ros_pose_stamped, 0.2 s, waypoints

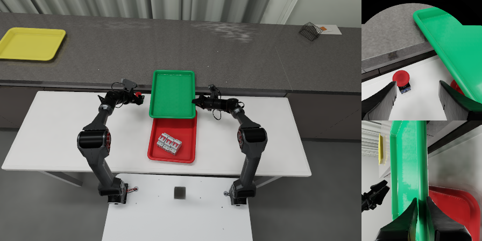R 470 -84 119, 38 81 -44, 0 -48 -88, 11. L 495 237 138, 68 -32 -66, -42 -91 1, 62. Camera -140 9 1001, 48 -1 -87, 1 -100 2
right_pose: {position: {x: 0.4702, y: -0.0842, z: 0.1187}, orientation: {x: -0.842, y: 0.101, z: -0.167, w: 0.502}}
right_gripper: {position: 0.0107}
left_pose: {position: {x: 0.4947, y: 0.2374, z: 0.1375}, orientation: {x: 0.890, y: -0.194, z: 0.401, w: 0.094}}
left_gripper: {position: 0.0625}

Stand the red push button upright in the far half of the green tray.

right_pose: {position: {x: 0.4715, y: -0.0866, z: 0.1184}, orientation: {x: -0.842, y: 0.102, z: -0.167, w: 0.503}}
right_gripper: {position: 0.0000}
left_pose: {position: {x: 0.5008, y: 0.2389, z: 0.1416}, orientation: {x: 0.886, y: -0.180, z: 0.413, w: 0.113}}
left_gripper: {position: 0.0621}
